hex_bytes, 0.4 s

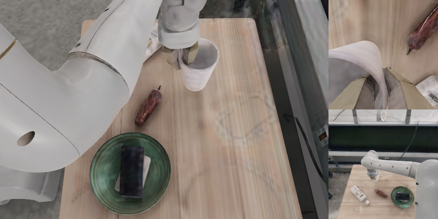R 43 596 436, 9 100 1, -99 9 -7, 20. Camera 731, 0 89 45, 100 0 0

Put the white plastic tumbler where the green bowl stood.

9318007F67FF80682DFFF
